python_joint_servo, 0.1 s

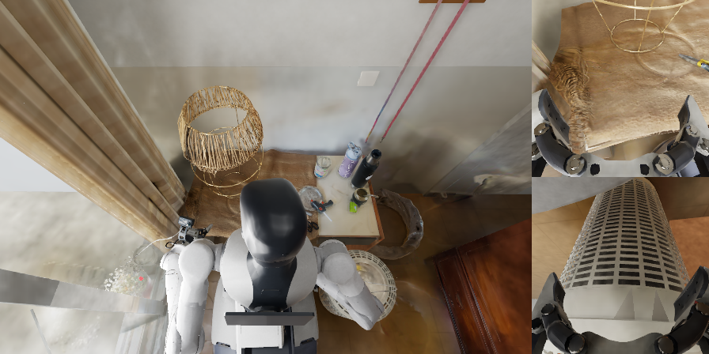R joints -133 -55 62 -110 -108 -32 72, 23 -278 -192, -7 -27 -96, 99 -14 -3, 126. L joints 155 -84 -122 -131 68 -36 2, 247 343 150, 92 -26 -29, -27 -96 0, 126. Camera -196 -3 1348, 50 1 -86, 1 -100 -1
right.servo_j([-2.327, -0.952, 1.084, -1.914, -1.887, -0.566, 1.254])
right.gripper.move(0.126)
left.servo_j([2.707, -1.471, -2.127, -2.283, 1.183, -0.624, 0.040])
left.gripper.move(0.126)

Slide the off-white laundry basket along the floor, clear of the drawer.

right.servo_j([-2.245, -1.003, 0.991, -1.733, -2.004, -0.531, 1.220])
